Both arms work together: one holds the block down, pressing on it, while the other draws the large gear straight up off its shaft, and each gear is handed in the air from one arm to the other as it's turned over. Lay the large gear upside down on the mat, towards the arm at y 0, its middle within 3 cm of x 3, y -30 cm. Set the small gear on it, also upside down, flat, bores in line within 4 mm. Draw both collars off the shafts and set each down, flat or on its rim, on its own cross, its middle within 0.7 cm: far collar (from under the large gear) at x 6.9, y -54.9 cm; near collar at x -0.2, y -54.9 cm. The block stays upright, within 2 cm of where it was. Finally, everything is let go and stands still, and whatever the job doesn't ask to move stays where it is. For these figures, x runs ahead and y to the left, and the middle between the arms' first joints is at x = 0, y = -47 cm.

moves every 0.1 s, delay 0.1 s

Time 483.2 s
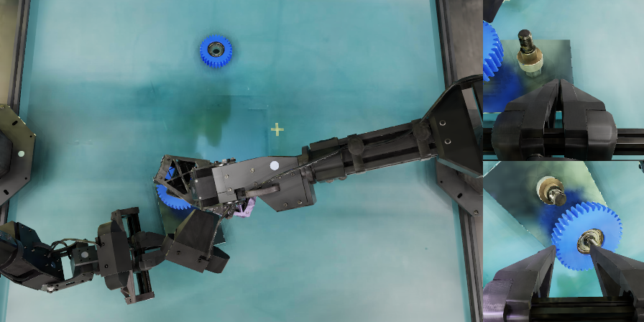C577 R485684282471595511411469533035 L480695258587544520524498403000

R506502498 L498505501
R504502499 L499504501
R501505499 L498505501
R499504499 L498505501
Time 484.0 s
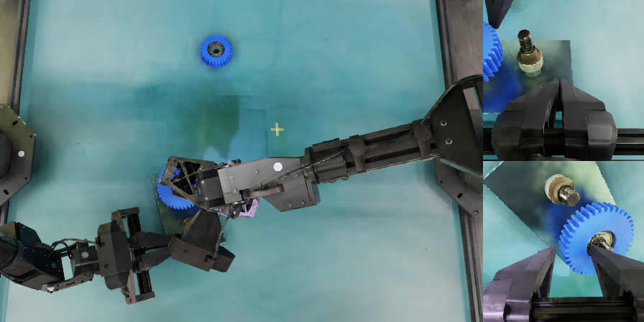C577 R487687282471595511411469532035 L480695258587544520524498403000

R497507501 L498505501
R498508501 L498504501
R499509501 L498505501
R499510501 L499504501
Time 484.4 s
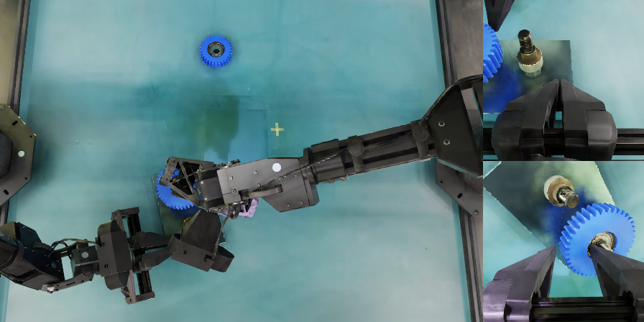C577 R486688282470595511411468532035 L480695258587544520524498403000

R499508501 L498505501
R500504501 L498504500
R500505501 L498505501
R499504501 L498504500
R500504501 L499504501
R499504501 L498505501
R500504501 L498505501
R499504501 L498505501
R499504501 L498504501
R499504501 L498505501
R500504501 L498505501
R500504501 L498505501
R499504501 L498505501
R499504501500500500466 L498505501
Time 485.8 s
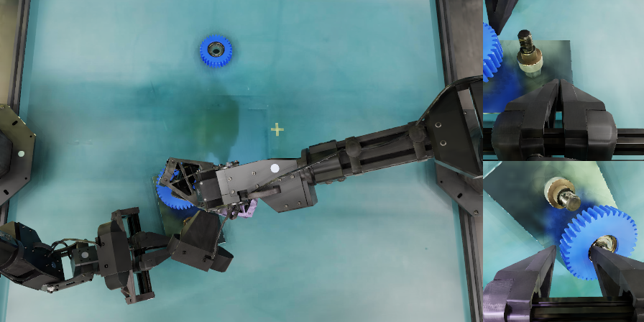C577 R486689282470595511411468532035 L480695258587544520524498403000

R499503500500500500466 L498504501
R502505500500500499475 L498504501
R502504500500500499475 L498505501
R503505500500500499475 L498506501
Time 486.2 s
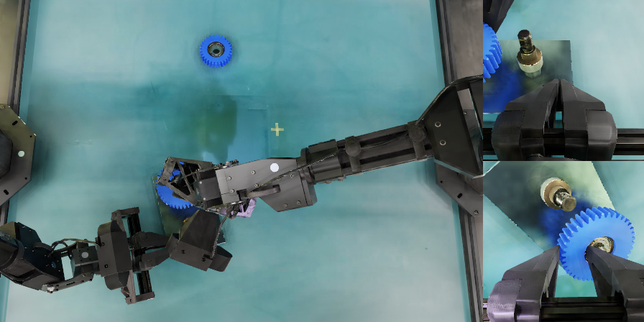C577 R485689282469595511411467532026 L480695258587544520524498403000

R503503500 L498505501
R503501500 L498504501
R502500499 L498504501
R502497500 L498505501
R501494499 L498505502
R500491499 L498505502
R500488500 L498505501
R500485500 L498505501
R499481500 L498505501
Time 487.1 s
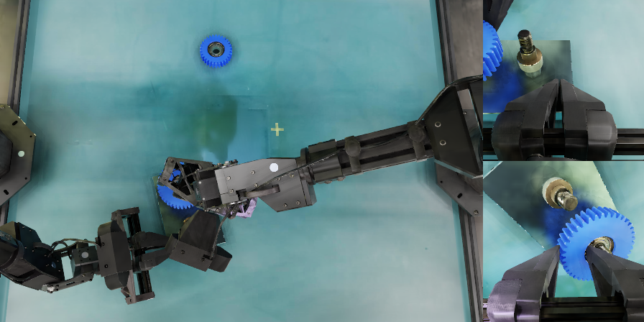C577 R486688282471595511411469532026 L480695258587544520524498403000

R499477500 L498505501
R499474500 L498505500
R498470500 L497505501
R499465500 L498504500
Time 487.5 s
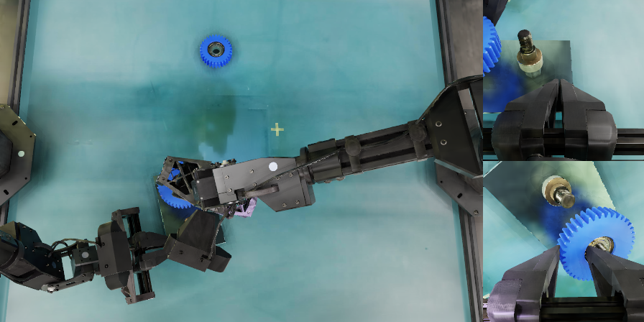C577 R486686282472596511410470532026 L480695258587544521524498403000

R498460500 L498505500
R497461500499500504490 L497505501
R498464500499500505490 L497505500
R500468501496503510490 L496503500
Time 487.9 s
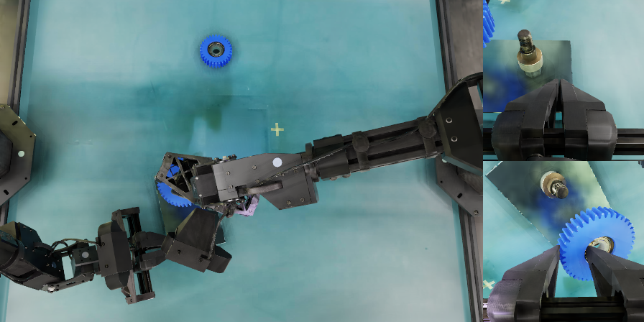C577 R487680282474596511410472533026 L480695258587544521524498403000

R501470502494507514490 L495500500
R504475504491510517490 L492494500
R507481505489511518490 L489488501
R506481505488511520490 L490480504501499499514
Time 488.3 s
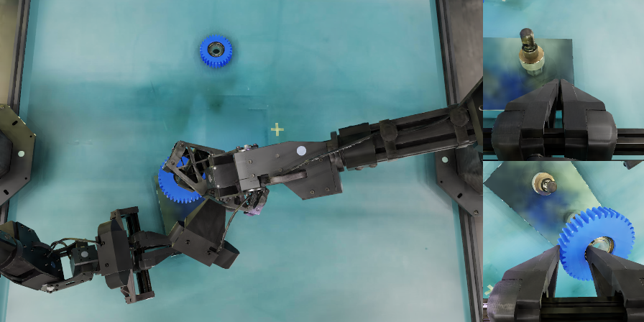C577 R488675283462592506418463543026 L479695258586546521525498403000

R506482506488511520490 L492476507501499497506
R506481505488511520490 L497476516501498494500
R507483505487511519490 L500476524502497492500
R506483504487511519490 L504476531502496491508
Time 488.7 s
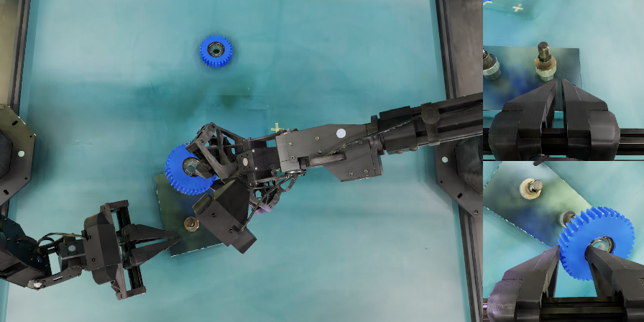C577 R491673284444583500434456560026 L477688261587543523526498404003

R507484505487511519490 L506477536502496491508
R508485505487510519490 L507476536502497490510
R508484505487510520490 L506476536502498490506
R507485506486510519490 L506477534503499490508
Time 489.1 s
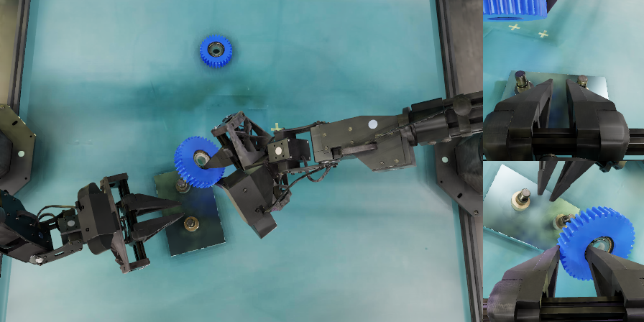C577 R494671286429570496452455575026 L480681273590534528531496405013

R508485505486510519490 L506478535503500490506
R508485506487509519490 L506477534504501490508
R508486506487509519490 L505477534504502490506
R508487507486509519490 L505477533504503489508
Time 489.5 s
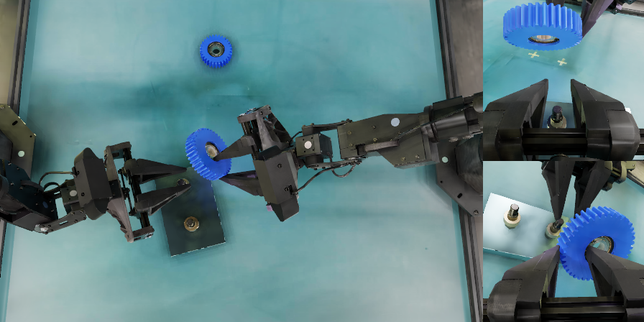C577 R496668288415553496471461587026 L482674285593523529531495405023

R508486506486509519490 L505478533505504489506
R509487506487509519490 L505479531506505490508
R509488506488508517490 L504480528506505491505
R506492503491506513490 L502485519505504493500
